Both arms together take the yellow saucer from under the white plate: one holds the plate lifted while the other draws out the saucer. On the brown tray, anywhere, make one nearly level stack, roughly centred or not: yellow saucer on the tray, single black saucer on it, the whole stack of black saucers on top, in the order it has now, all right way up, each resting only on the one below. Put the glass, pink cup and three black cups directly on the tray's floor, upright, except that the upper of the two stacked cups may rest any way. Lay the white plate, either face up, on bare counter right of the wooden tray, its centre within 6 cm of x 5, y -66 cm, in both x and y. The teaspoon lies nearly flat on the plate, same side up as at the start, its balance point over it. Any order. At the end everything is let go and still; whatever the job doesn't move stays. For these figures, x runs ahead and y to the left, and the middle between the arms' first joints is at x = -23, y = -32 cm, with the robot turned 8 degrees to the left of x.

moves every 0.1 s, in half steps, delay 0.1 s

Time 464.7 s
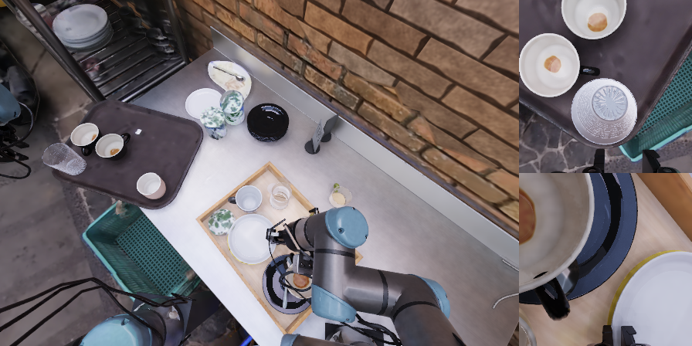C567 R513681277462593505408462512010 L338647333497600509525510404034

R504492498500500503490 L507494498
R505480497501502506490 L518486491
R508470493501502511491 L525480484
R509456495503502518491 L539470477
R511448493504502524492 L549460471
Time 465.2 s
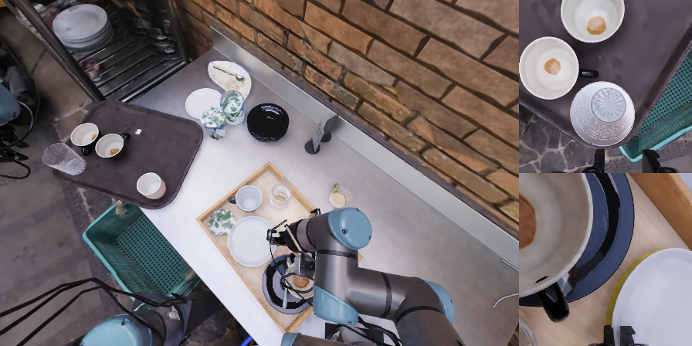C567 R513679276460592505409460511008 L339645332497600509525510404034

R509438492505502532492 L564448462
R510428490505502538493 L576438453
R507408503506502543493 L590426446
R506388518508502548494 L599418438
R504380549507502542495 L606412436
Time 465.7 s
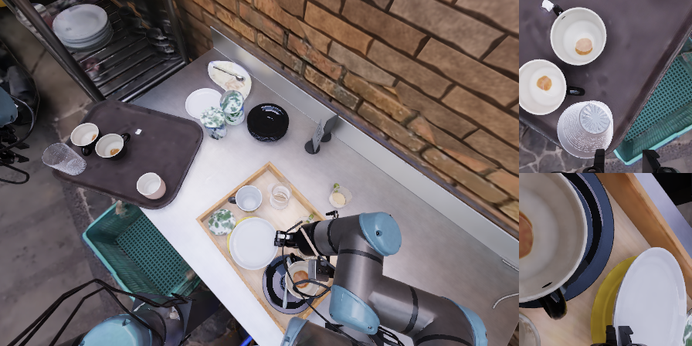C567 R514669274445584506417445511005 L349637327497600509525510404034

R502378577506502533495 L611410433
R502382602504502524495 L612408431
R501386619502502517495 L613408430
R504388626501502511495 L613406430
R501388627501502508495 L613406430
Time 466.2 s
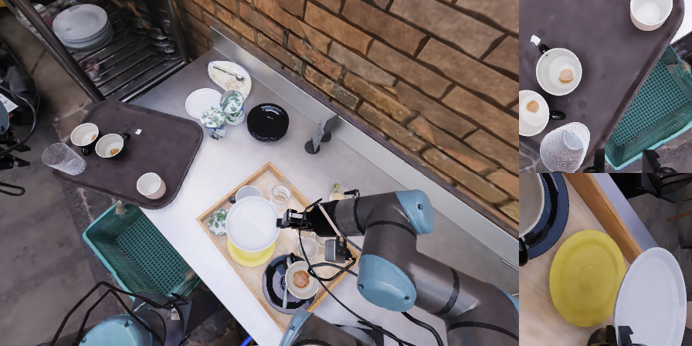C567 R514652286432573509428432510005 L366623317497599509525510404034

R516380592501502506495 L613406430
R530372558 L613406430
R530398529 L585430445
R526428513 L557450464
R519456505 L532472480
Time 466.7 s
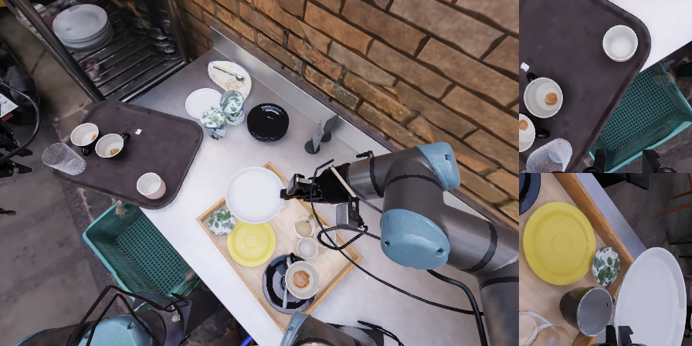C567 R516635298430571509430430510005 L382610307497600509525510404034

R513478503 L516486490
R509488502 L507492495
R506494502 L504496498
R503498503
hold
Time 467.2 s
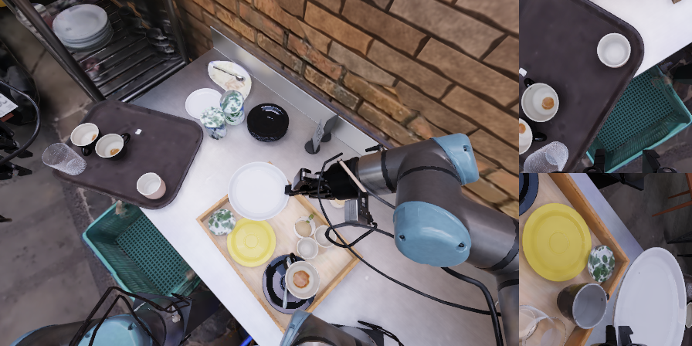C567 R518630299430571509430429510005 L385607305497600509525510404034

hold
R500504500
R500504500
R498504499
R498504499
hold
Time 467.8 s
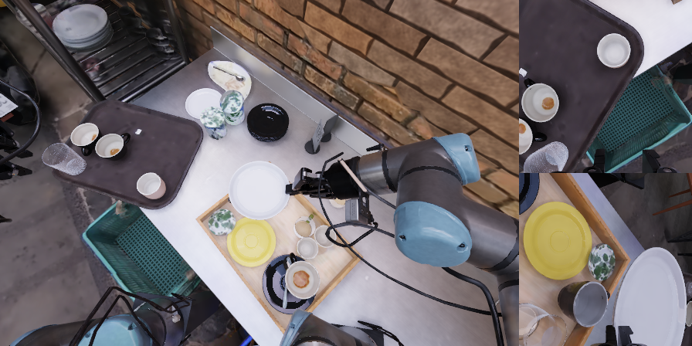C567 R518630299430571510430430510005 L385607305497600509525510404034

hold
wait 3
L508504499497506500500
L533514501496518502500
L568528498493538502500
L610548494489562504500
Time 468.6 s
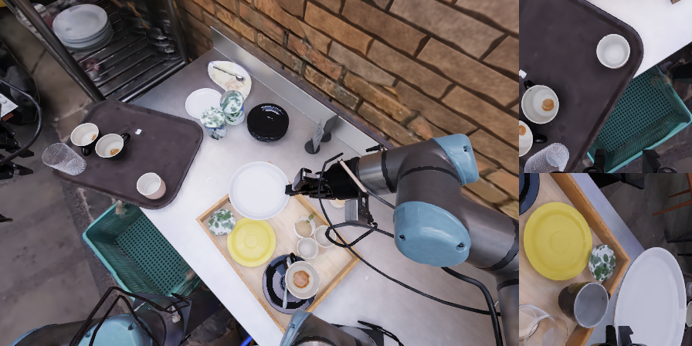C567 R518631299430571510430430510005 L386607305497600509522509403034

L648566486486584504500
L678582471484606507500
L694596454481622508500
L698606436480634509500
L691612420478640511500
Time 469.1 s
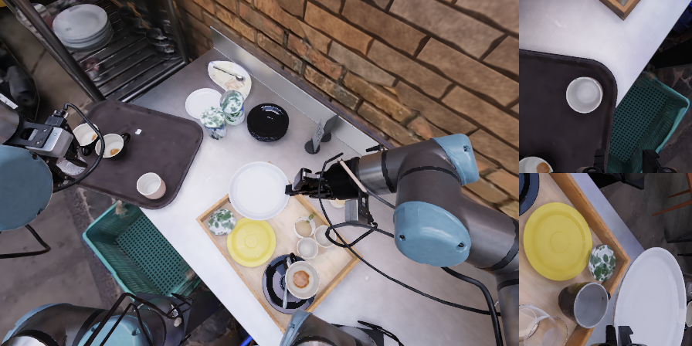C567 R518631299430571510430429510005 L409617303497600503477502403034

L674614409480642512500
L652612401482638513500
L626606401482630513500
L600594411484616513500
L574580424487598510500
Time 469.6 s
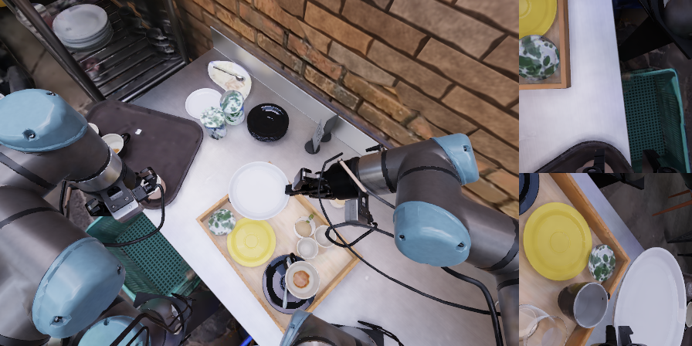C567 R518631299430571510430430510005 L435634290490599497419491442034

L551560443491572508500
L530538463493546505500
L516522477496526505500
L507512488497514503500
L502506494499506502500
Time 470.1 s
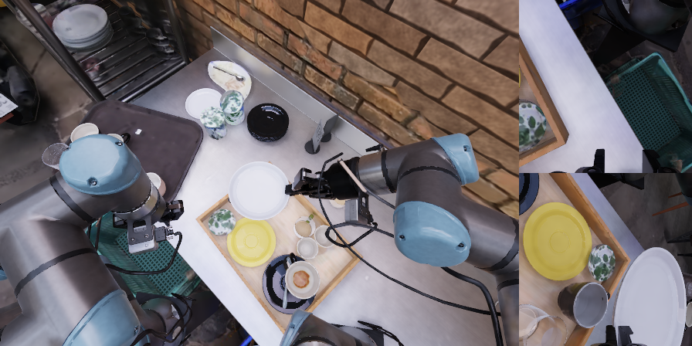C567 R518631299430571510430429510005 L442642282485599497404485475034

L500504497
hold
L506504499500506500500
L522514505500516503500
L547528509502534504500
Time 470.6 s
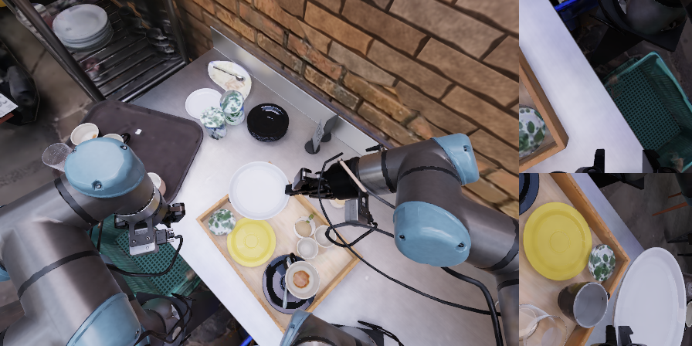C567 R518631299430571510430430510005 L443643281485599497404484478034

L578546512504554508500
L611564510504576511500
L640580502507596513500
L661592488507612516500
L676602470509624518500
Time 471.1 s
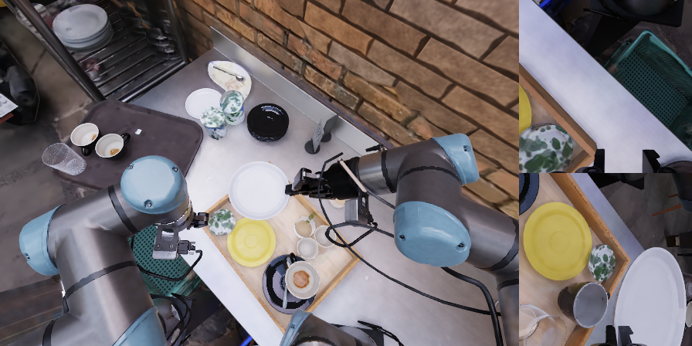C567 R518631299430571510430430510005 L455650283481598504402480508034

L684608450511630519500
L682608431512634520500
L672606415513634518500
L656598402513628518500
L634588397513618516500
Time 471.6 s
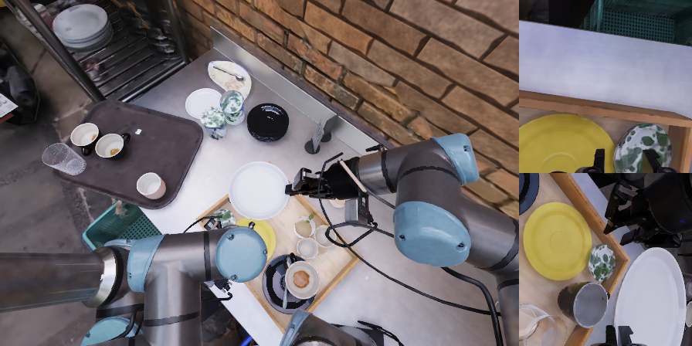C567 R518631299430571510430430510005 L482666276480595523431470565034

L610576401513604513500
L586562413511586512500
L561544434509564508500
L538528456506540505500
L522516476503524503500
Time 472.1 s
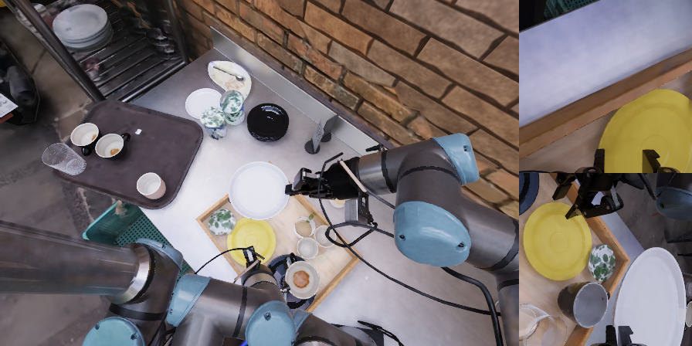C567 R518631299430571510430430510005 L498677262489592537474461588034

L512508489502512501500
L507504495
L503502497
hold
hold
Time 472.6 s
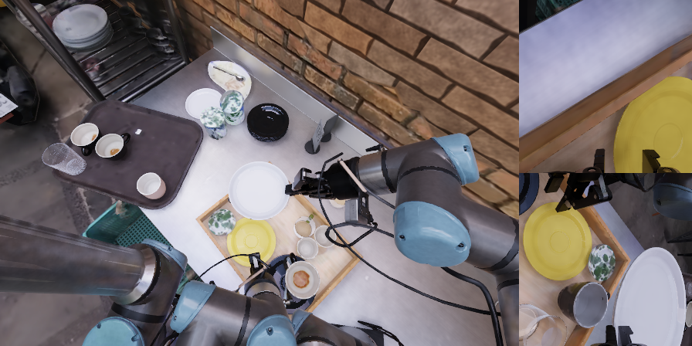C567 R518631299430571510430430510005 L500678260492592539481460590034

hold
hold
L500504503500498500484
L499508504500498500484
L498512506500500500484
L498514506
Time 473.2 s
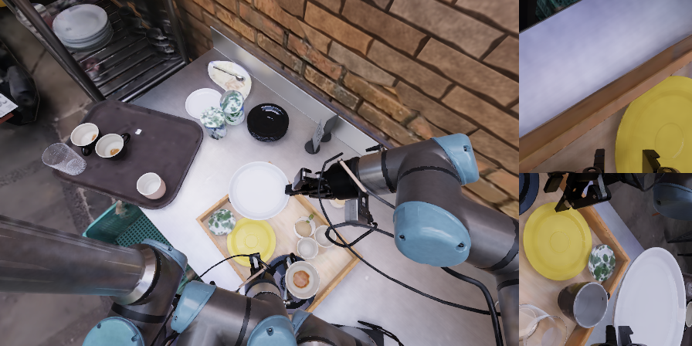C567 R518631299430571510430430510005 L500679260492592539481460590027

L498516506
L498514506
L499512504
L499510504
L499510504
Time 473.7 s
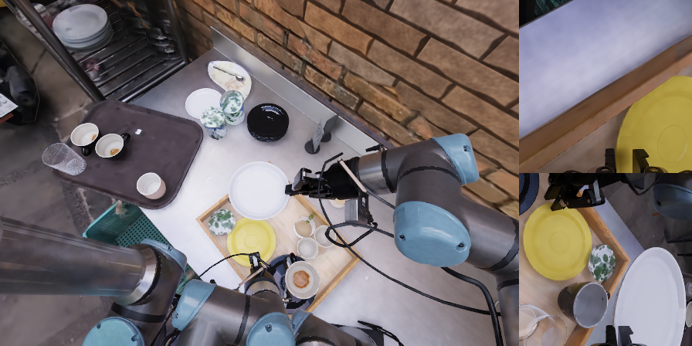C567 R518631299430571510430430510005 L500681261492592539481460590018

L499510504
L499510504
L499508504
L499508504
L499508504
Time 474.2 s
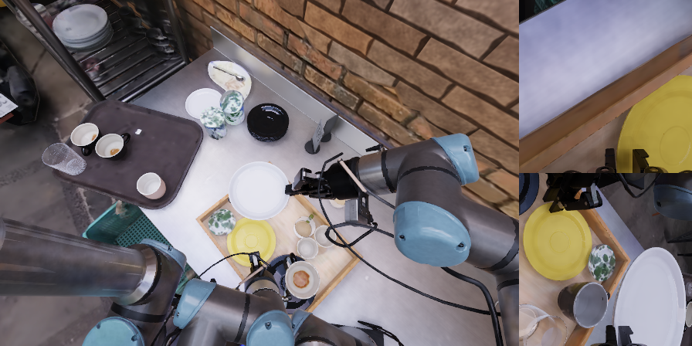C567 R518631299430571510430429510005 L500682261492592539481460590018

L497508503
L497508503
L497508503
L499508504
L499508504
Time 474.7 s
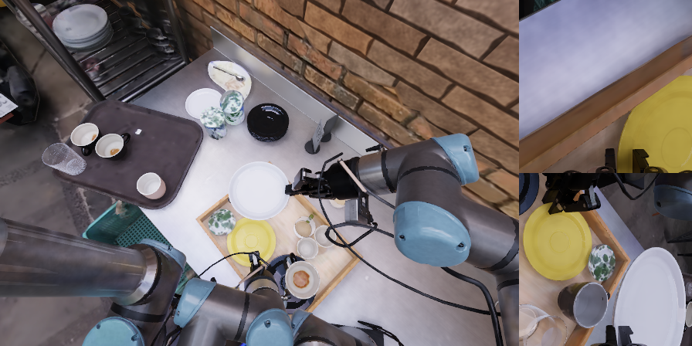C567 R518631299430571510430429510005 L500684261492592539481460590018

L499508504
L499506504
L499504502
hold
hold
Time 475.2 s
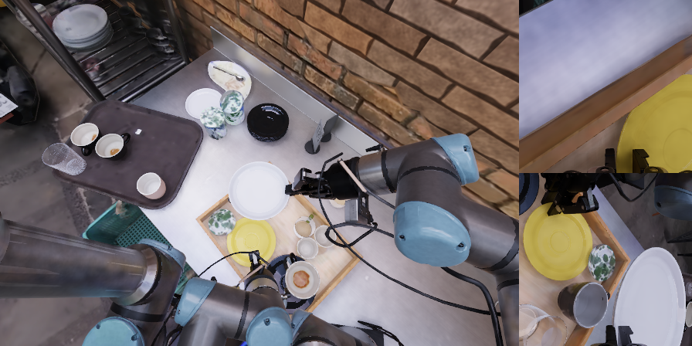C567 R518631299430571510430429510005 L500685262492592539481460590018

hold
hold
L499500502500500500482
L500500503500500500482
L502500504500500500482
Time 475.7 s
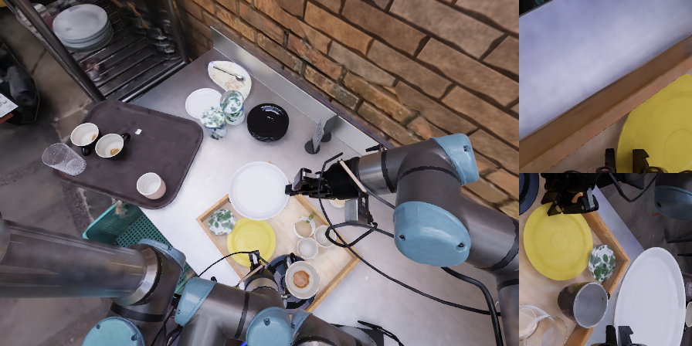C567 R518631299430571510430429510005 L500685262492592539481460590018

L503500503
L500496500500498500484
L500492497500498500484
L501480496500500500484
L503470493502502501490
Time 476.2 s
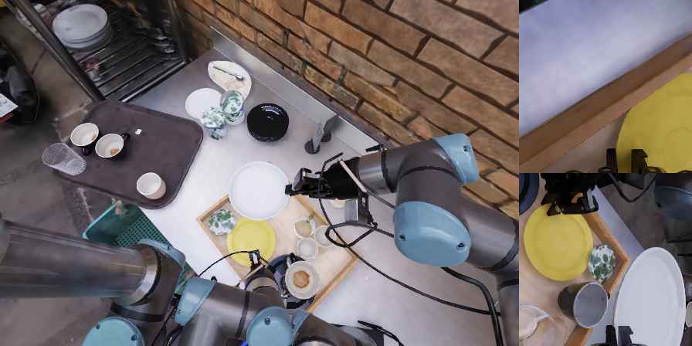C567 R518631299430571510430429510005 L500684262492592539481460590015

L503456490503510503486
L502446488504516501487
L500432487509522502488
L499424489510528500490
L493408492516534500492
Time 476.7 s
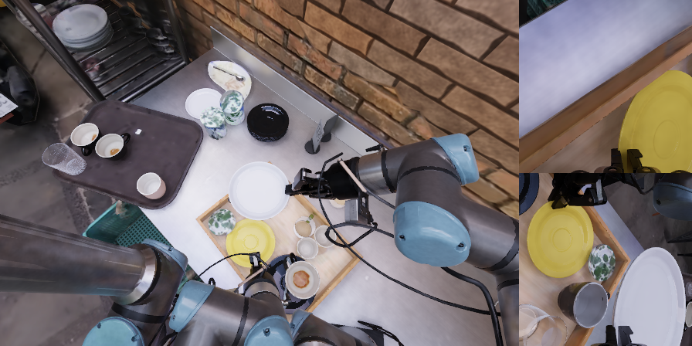C567 R518631299430571510430430510005 L500678261493591541486458590008

L487394497518538499493
L480378502524544499495
L475366506527546499500
L474364510528546497500
L473364511528546497500
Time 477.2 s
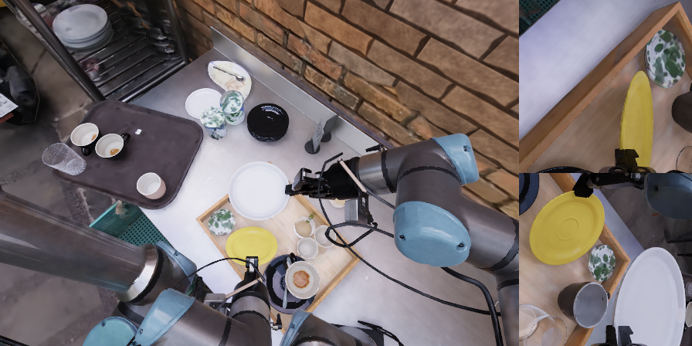C567 R518631299430571510430430510005 L498662260503586551504449586002

L478396511521534496500
L485430509514524498498
L492460507508514499498
L496478505503506500498
L499488502
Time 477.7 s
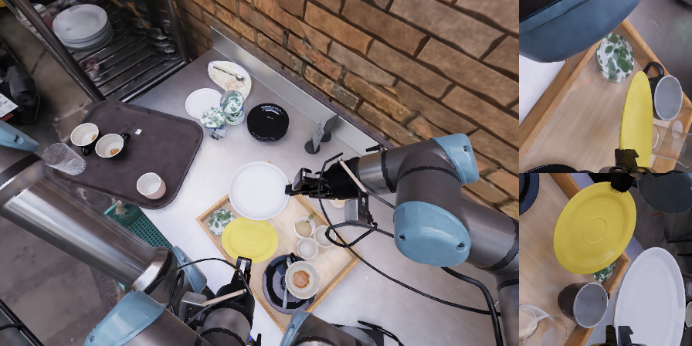C567 R518631299430571510430430510005 L495648262512580558517440578002

L500494500
hold
hold
hold
hold
